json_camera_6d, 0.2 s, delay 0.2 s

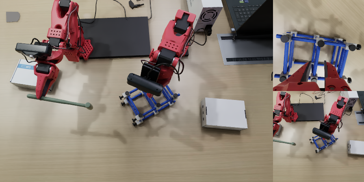R -260 10 477, -15 95 -26, -11 25 96, 11. L 51 6 529, -5 47 88, -77 54 -34, 24. Camera 616, 0 -35 -94
{"right": {"position": [-0.260, 0.010, 0.477], "rotation": [-0.983, -0.169, -0.064, -0.105, 0.246, 0.964], "gripper": 0.011}, "left": {"position": [0.051, 0.006, 0.529], "rotation": [0.634, 0.695, -0.340, -0.772, 0.540, -0.336], "gripper": 0.024}}

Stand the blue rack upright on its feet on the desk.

{"right": {"position": [-0.260, 0.010, 0.477], "rotation": [-0.984, -0.169, -0.065, -0.105, 0.245, 0.964], "gripper": 0.000}, "left": {"position": [0.019, -0.007, 0.535], "rotation": [-0.118, 0.863, -0.491, -0.990, -0.140, -0.008], "gripper": 0.024}}
